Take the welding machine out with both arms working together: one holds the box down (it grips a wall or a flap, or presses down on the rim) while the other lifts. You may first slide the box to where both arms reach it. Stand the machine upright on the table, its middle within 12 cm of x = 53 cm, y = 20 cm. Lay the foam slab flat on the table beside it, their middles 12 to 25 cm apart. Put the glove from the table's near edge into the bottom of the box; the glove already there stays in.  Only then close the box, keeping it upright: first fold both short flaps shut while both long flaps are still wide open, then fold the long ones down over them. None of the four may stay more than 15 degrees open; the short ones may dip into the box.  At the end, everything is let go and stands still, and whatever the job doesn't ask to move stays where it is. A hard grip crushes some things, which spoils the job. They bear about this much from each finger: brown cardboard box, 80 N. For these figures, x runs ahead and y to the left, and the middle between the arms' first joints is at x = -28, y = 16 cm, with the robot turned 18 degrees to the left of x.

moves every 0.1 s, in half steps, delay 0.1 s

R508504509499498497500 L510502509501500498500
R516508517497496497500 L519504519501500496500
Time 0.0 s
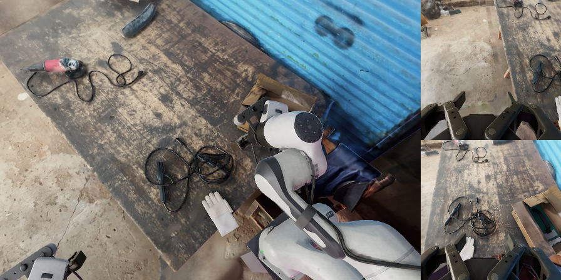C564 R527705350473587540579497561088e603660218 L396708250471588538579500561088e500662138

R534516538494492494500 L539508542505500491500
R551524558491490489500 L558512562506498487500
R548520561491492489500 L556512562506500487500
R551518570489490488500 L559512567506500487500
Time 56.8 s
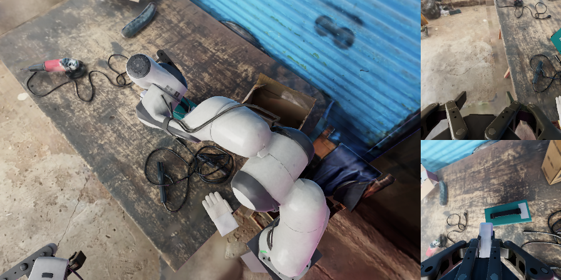C564 R447717414499587549564538434021e536645299 L396708250471588537579500561085e502662139

R411546531506512500490
R408552528506512500490
R396554524508514500490
R416548520507512498490
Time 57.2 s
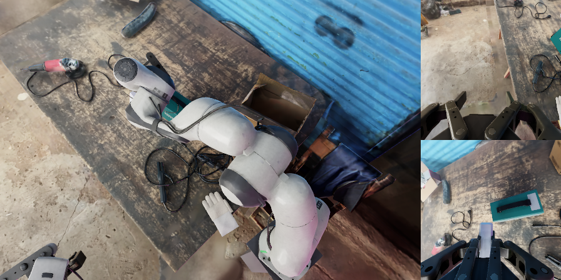C564 R436721416497586550561541433021e529651302 L396708250471588537579500561085e502662139

R421564519507510498490
R427578519508510500490
R431584520508510500490
R438598518510508501490
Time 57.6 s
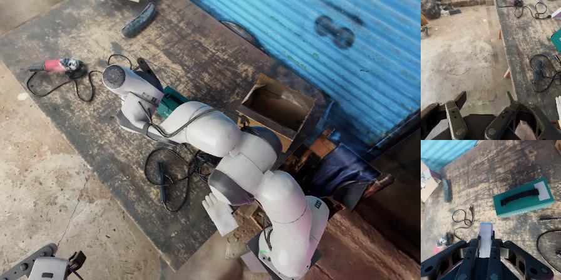C564 R427727416497586552559543432021e522658305 L396708250471588537579500561085e502662139

R444606518510506501490
R452614519512506502490
R463592518510506501490
R468594515510504501490
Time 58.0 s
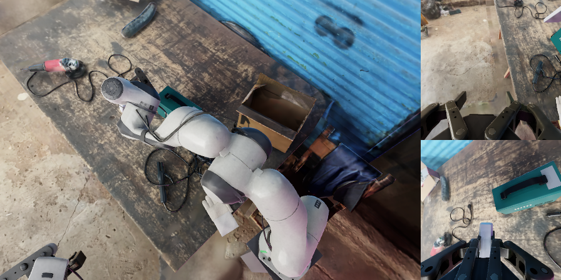C564 R421739417497585553557545432021e517663307 L396708250471588537579501561085e502662139

R471598514510504501490
R471608512510504501490
R476598509510504501490
R479604506508504500490
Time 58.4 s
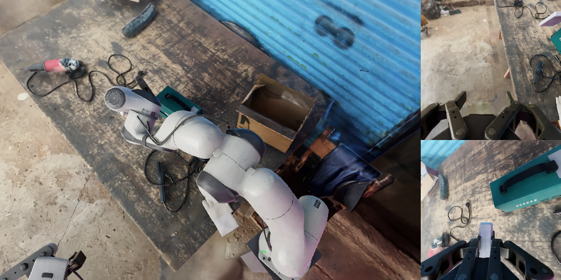C564 R418750418495583555556548432021e514668309 L396708250471588537579501561085e502662139

R482604505508504500490
R484604505508504500490
R484594503509504499490
R486586504509502499490
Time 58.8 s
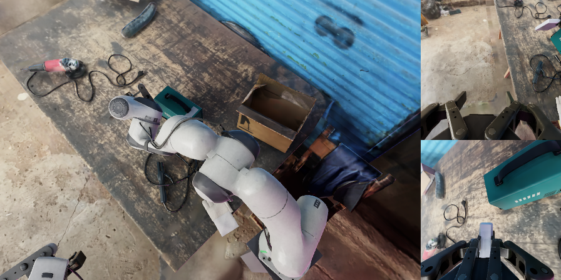C564 R417762418494583556555549433021e511673310 L396708250471588537579501561085e502662139

R486574504507502498490
R488564505507502498490
R490556505507504498490
R488550505507504498490
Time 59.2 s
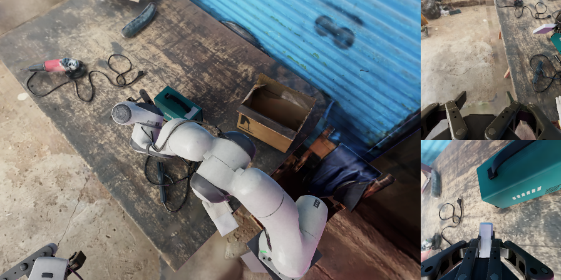C564 R417769418494583556555549433021e509677311 L396708250471588537579501561085e502662139

R487548507507502498490
R486544506509502499490
R486546506509502499490
R487548507509502499490
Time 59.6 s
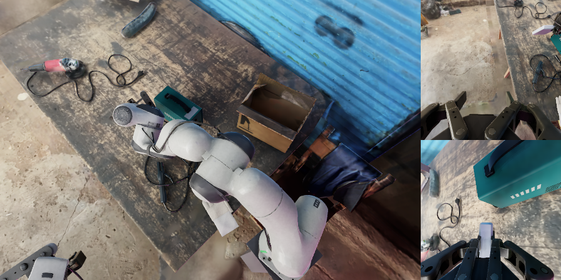C564 R417772418494583556555549433021e509678311 L396708250471588537579501561085e502662139

R486546504507502498490
R487542507507502498490
R487534507507504498490
R487530507507504498490
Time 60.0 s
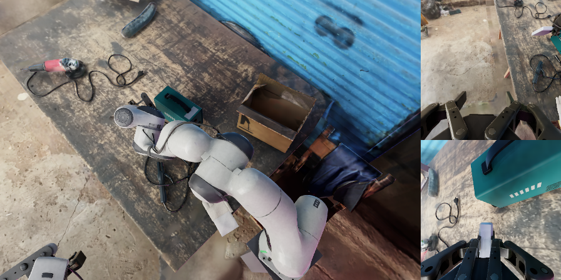C564 R417774418494583556555549433021e508679311 L396708250471588537579501561085e502662139

R486528506507502498490
R486530506507502498490
R486528506507502498490
R488526505
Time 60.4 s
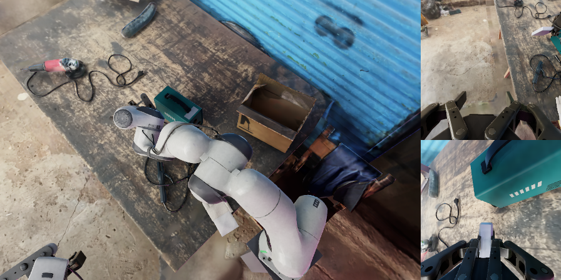C564 R417775418495582557555550433021e507680311 L396708250471588537579501561085e502662139

R494518506
R498508506
R503498505
R505494504
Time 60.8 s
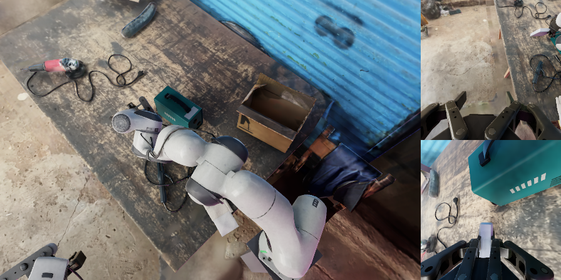C564 R415779419496580559555551434021e505684311 L396708250471588537579501561085e502662139

R506494500
R505498497
R506498495
R506498495
R506498495
R506498495
R504498495
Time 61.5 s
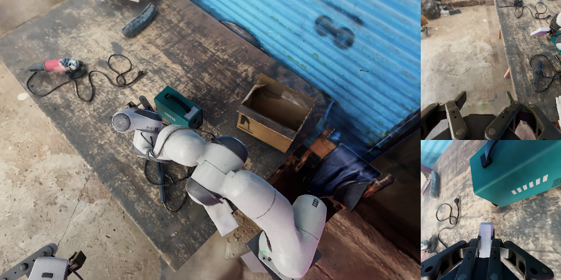C564 R415778420496580560555552434021e505684311 L396708250471588537579501561085e502662139

R504498493
R502498492
R502500492
R504500493
R504502495
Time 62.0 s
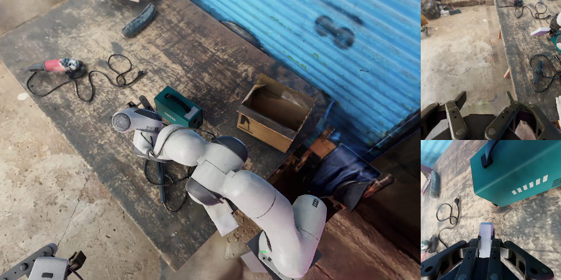C564 R415778419496580560555552434021e506684311 L396708250471588537579501561085e502662139

R503502497
R503500499
hold
hold
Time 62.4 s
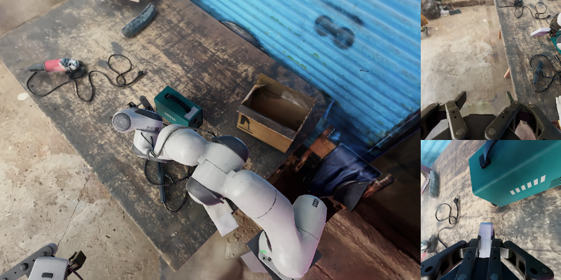C564 R415778419496581559555551434021e506683311 L396708250471588537579501561085e502662139

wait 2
R497500501
R495498503
R491498501501500503520
R489498501505500504520
R493508496508500507540
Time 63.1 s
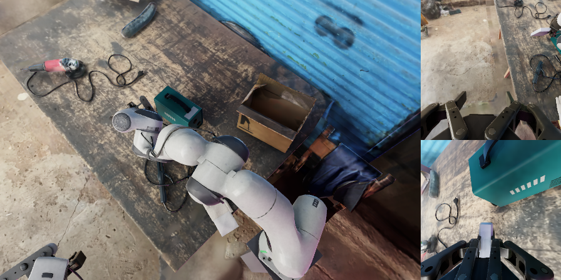C564 R415778419496581559555551434023e506683311 L396708250471588537579501561085e502662139

R499520489513500510540
R514540481517502514540
R527554473521504515534
R531560468519504514524
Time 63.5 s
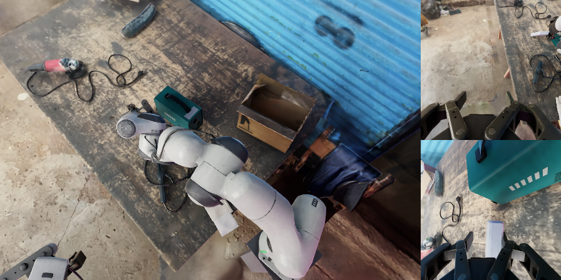C564 R415781417490577563553558438070e505683309 L396708250471588537579501561085e502662139

R529558467517504514512
R521552473515502511500e446542418
R515544479516502509500e445556416
R510530482515502507500
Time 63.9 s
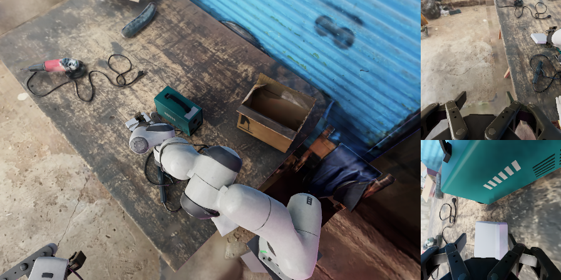C564 R421791412486573567548564441088e500684301 L396708250471588537579501561085e502662139

R506518481513502506500
R510490474506502502500
R520464471501502498500e496472446
R531430460490502493500e525420462
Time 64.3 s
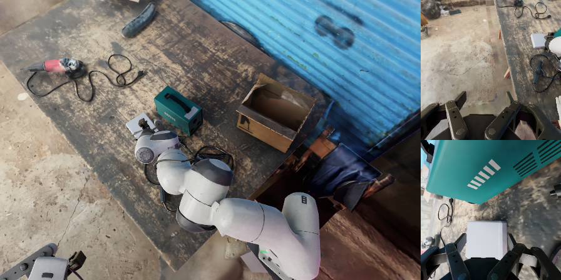C564 R425795407486571569548566442088e497686293 L396708250471588537579501561085e502662139

R543402444480502483500
R561392425471502480500
R573392406462502480500
R577420400460502486495
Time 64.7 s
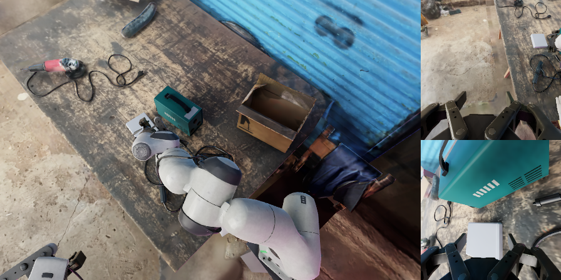C564 R430786401493577564553557437088e502674290 L396708250471588537579501561085e502662139

R580450404461502490495
R579476409464504493495
R577496415466504494495
R573502420468504494500
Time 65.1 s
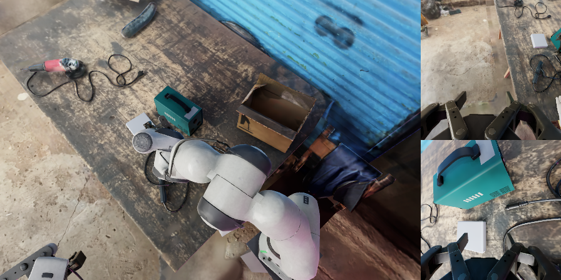C564 R441777387498587549556542428083e516656291 L396708250471588537579501561085e502662139

R570502423470504495500
R551496443478504497500
R551494445477506499500
R554494439475506499500
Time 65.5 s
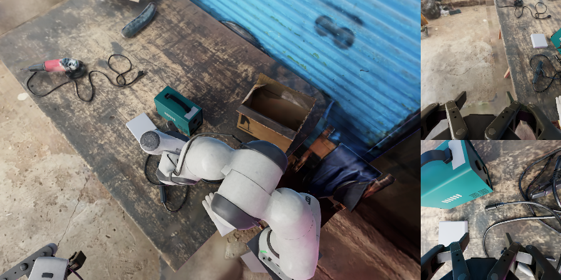C564 R451779376501593537557530423078e524649290 L396708250471588537579501561085e502662139

R563496434471506497500
R550492447477506499500
R553490445475506499493
R554490441473506498493
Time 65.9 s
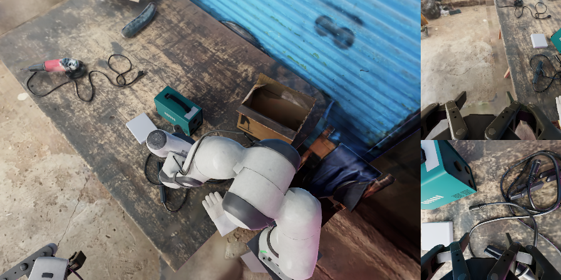C564 R459780367504596527556520420078e530645290 L396708250471588537579501561085e502662139

R561492433471506499493
R546490447477506499500
R548490446477506501500
R550490440475506500500
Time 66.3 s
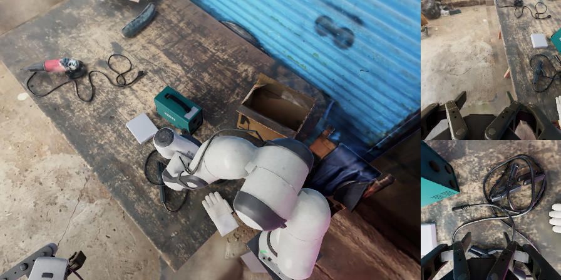C564 R467781358506599516556510418071e536642289 L396708250471588537579501561085e502662139

R557492432471506499500
R544490447477506501500
R544490445477508501493
R548492441477508501493
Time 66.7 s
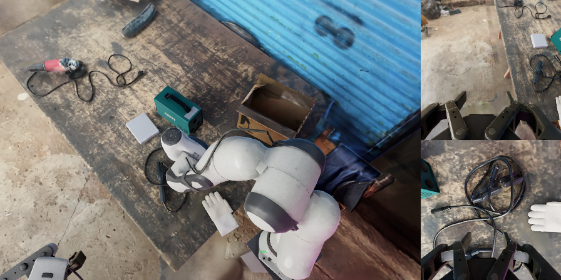C564 R476782349509600504555499417071e541639287 L396708250471588537579501561085e502662139

R552496433473508500493
R539494447479506502500
R538500447482506503500
R540506445484506503500
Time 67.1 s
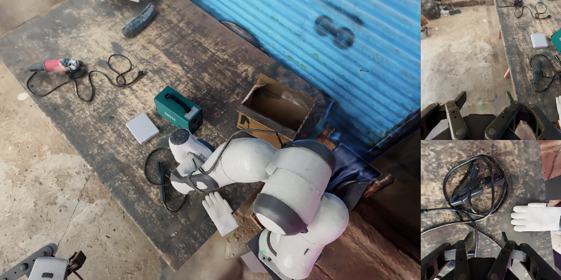C564 R484783340511599494554489417064e546637286 L396708250471588537579501561085e502662139

R544512438484508503500
R532508451486508504500
R523508461489506507500
R513508471493506508500
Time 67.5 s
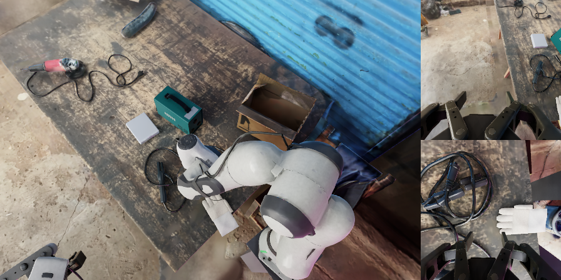C564 R492787331513598488554483417064e549636284 L396708250471588537579501561085e502662139

R510510476495506509500
R506510481498506508500
R502506486498508508500
R497502491498508508500
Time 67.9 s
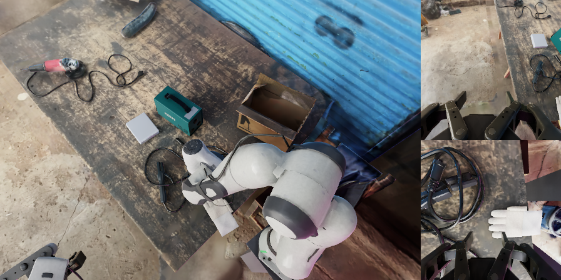C564 R496790326513598486554481418064e550636284 L396708250471588537579501561085e502662139

R494500492498508508500
R492498493500506508500
R492498493500506508500
R492498493500506508500
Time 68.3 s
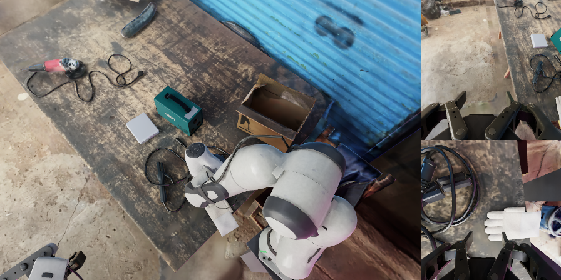C564 R499792324513598486554481418064e550636284 L396708250471588537579501561085e502662139

R489496496500506508500
R485494500500508508500
R482490503498508508500
R480488504498508508500
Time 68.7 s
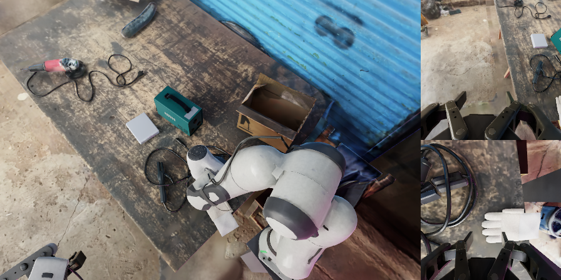C564 R500793323513598486554481418064e550636284 L396708250471588537579501561085e502662139

R480488504498506508500
R480488504498506508500
R482490505500506506500
R486492506501504504500
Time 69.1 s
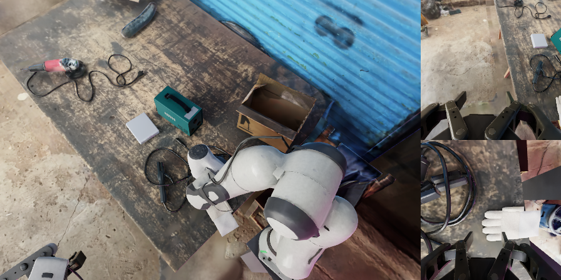C564 R499793323511598485553482417064e550636284 L396708250471588537579501561085e502662139

R492496506
R495498503
R497502503
hold
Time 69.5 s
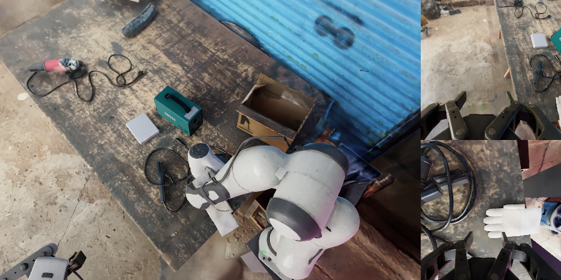C564 R498792323509598485552483416064e551635283 L396708250471588537579501561085e502662139

hold
hold
hold
hold
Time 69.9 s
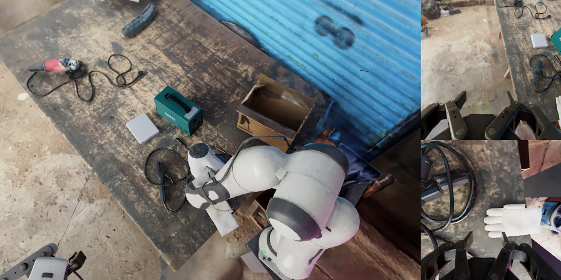C564 R497791323509599485552483416064e551635283 L396708250471588537579501561085e502662139

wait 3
R504512501
R504520499
R509542497498500499494
R514562496501500498494
R516570495501498498492
